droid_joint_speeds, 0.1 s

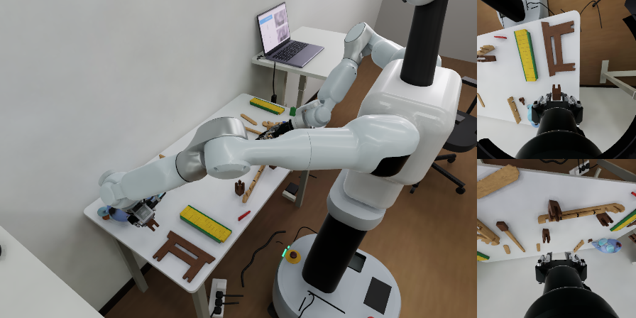R joints 24 42 -102 119 -77 -27 -48, 499 -125 145, 80 20 -57, -12 98 17, 45. L joints -34 -50 125 -42 62 -39 -40, 610 458 104, 22 -26 -94, 11 96 -24, 30. Camera -2 800 962, 41 -62 -67, -84 -55 0

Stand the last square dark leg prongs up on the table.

[-0.29, -0.42, 0.23, 0.00, -0.43, 0.12, 0.52, 0.45, -0.08, 0.06, -0.02, -0.17, -0.09, -0.05, -0.30, 1.00]
